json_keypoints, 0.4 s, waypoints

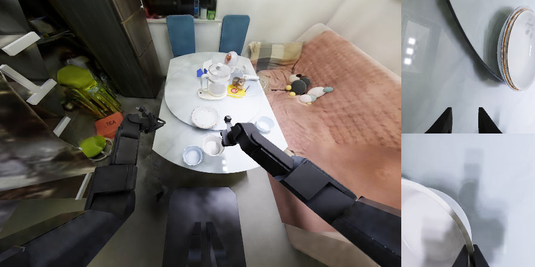R 465 -95 105, 13 29 -95, 21 -94 -26, 3. L 580 234 117, 47 -56 -68, 19 -69 70, 20. Base. Camera 218 25 636, 50 0 -87, -1 -100 0
{"right": {"points": [450.0, -130.0, 218.8, 462.8, -84.2, 108.0, 467.6, -106.0, 102.0]}, "left": {"points": [524.4, 301.8, 199.4, 584.1, 220.8, 131.0, 576.4, 248.0, 103.5]}, "base": [0.0, 0.0, 0.000]}

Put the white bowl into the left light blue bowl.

{"right": {"points": [443.0, -30.1, 202.5, 447.3, 16.0, 91.3, 455.1, -1.7, 86.1]}, "left": {"points": [524.4, 301.8, 199.5, 584.3, 220.6, 131.5, 576.4, 248.4, 103.3]}, "base": [0.0, 0.0, 0.001]}
